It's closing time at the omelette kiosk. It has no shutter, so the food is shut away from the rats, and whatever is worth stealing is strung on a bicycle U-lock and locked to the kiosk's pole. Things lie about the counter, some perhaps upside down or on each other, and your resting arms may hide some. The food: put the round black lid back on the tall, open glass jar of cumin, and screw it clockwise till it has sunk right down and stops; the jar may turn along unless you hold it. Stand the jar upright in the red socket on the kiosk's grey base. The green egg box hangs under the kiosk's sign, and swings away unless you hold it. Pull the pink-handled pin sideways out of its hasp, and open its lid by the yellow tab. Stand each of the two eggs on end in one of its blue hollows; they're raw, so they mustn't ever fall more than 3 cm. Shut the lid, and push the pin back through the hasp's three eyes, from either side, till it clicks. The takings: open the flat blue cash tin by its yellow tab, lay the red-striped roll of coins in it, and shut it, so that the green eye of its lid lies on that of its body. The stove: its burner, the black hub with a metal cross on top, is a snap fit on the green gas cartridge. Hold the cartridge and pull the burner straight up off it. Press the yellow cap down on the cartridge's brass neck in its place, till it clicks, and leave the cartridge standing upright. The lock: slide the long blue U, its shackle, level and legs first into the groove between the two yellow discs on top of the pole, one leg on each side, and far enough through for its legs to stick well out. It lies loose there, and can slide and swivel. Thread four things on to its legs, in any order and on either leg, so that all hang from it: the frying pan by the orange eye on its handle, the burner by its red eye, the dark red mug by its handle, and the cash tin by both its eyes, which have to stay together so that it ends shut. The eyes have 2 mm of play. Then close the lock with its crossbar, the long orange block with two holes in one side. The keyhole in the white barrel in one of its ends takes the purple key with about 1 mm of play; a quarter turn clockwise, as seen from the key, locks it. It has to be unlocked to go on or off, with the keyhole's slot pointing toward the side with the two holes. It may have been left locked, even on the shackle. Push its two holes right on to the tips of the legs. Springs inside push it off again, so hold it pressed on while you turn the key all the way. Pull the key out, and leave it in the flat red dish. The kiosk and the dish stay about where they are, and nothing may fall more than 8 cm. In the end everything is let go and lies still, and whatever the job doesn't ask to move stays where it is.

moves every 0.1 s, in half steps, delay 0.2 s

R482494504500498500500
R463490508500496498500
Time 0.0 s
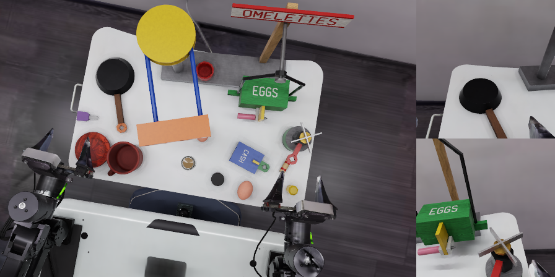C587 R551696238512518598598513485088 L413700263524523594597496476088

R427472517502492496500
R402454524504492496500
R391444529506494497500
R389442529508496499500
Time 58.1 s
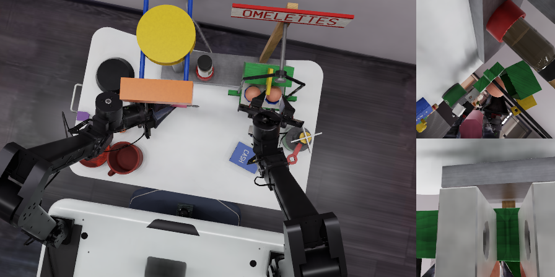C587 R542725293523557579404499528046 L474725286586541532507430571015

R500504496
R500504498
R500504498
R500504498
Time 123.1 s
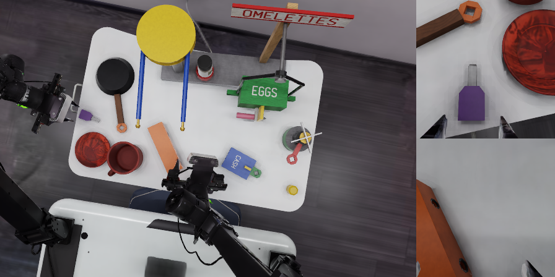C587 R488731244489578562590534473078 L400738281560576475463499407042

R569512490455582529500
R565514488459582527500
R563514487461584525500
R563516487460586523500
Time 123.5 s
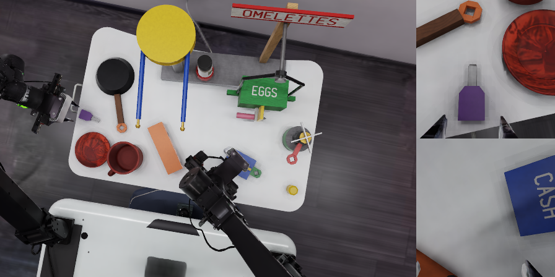C587 R501732244500591542554535424078 L400738281560576475463499407042

R563516487462588523500
R563514485462590521500
R559512485462588519500
R555512486464588516500
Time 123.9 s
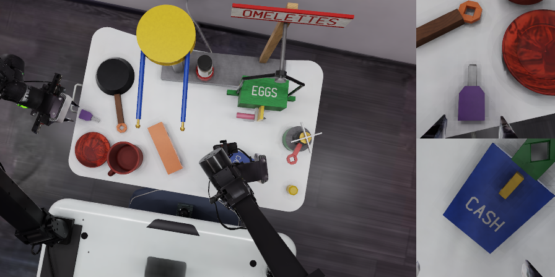C587 R513734243503598520498520402078 L400738281560576475463499407042

R541510485471568511500
R528508485479548509500
R513506488487524506500
R503504490492508503500
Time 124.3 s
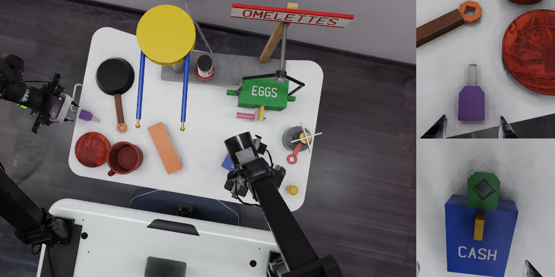C587 R522735243501600503454503411078 L400738281560576475463499407042

R499502492494502501500
R499502492
R499502492
R499504492
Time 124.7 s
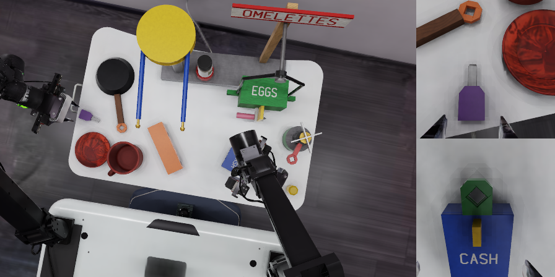C587 R522735243500600501450501413078 L400738281560576475463499407042

R499502494
hold
hold
hold
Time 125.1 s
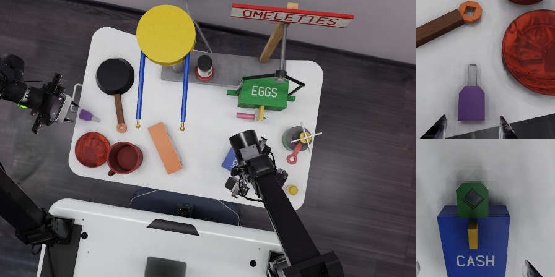C587 R522735242500600499450499413078 L400738281560576475463499407042

hold
R500506500
R500512500
R500526500
R498538500
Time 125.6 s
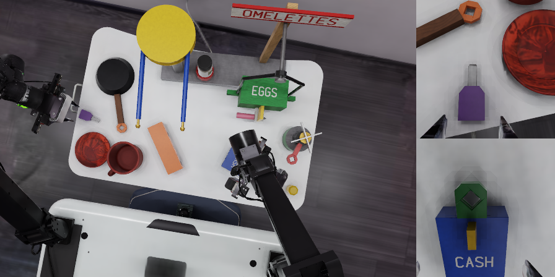C587 R522736242500600499450499413078 L400738281560576475463499407042

R498542502
R498542504
R498532504
R498522504
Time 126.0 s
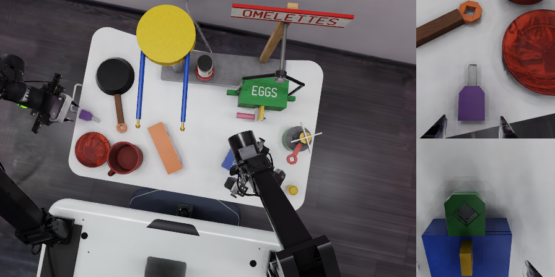C587 R522744241500600498450499413078 L400738281560576475463499407042

R498510504
R500504502
R500502500500500500460
R500502500500500500460
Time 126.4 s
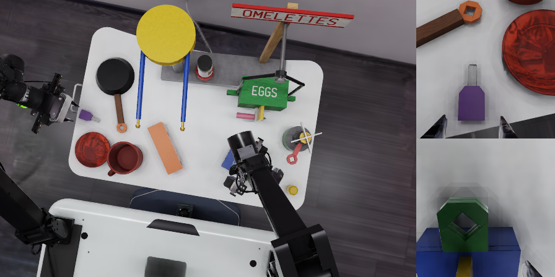C587 R522746242500600499450499413078 L400738281560576475463499407042

R500500500500500500460
R500500500500500500460
R500500500500500500460
R500488500502498500490
